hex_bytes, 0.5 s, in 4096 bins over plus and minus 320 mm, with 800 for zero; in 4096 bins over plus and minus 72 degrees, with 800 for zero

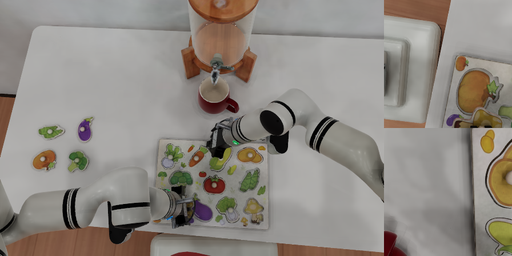R 8 820 194, -39 92 5, -14 0 -99, 0. L -57 786 30, 19 98 2, -13 0 99, 12. Camera 836, -5 96 28, 100 5 0

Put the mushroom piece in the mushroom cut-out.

7F37F97FD8047F5805FFF4C176D8BD812802864FFF
